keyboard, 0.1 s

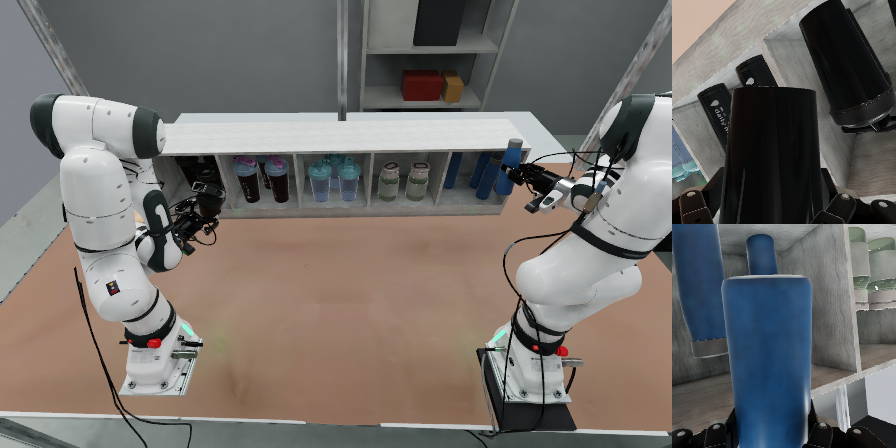R 608 663 963, -57 4 82, -82 -9 -57, 52. L -464 773 887, 44 0 90, -80 -47 39, 77. Camera 967, -1 70 71, 100 1 0

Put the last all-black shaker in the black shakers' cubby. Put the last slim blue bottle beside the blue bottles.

R> a4 f8 i1 e1 x41 L> a12 f3 s1 k1 q1 l1 x40
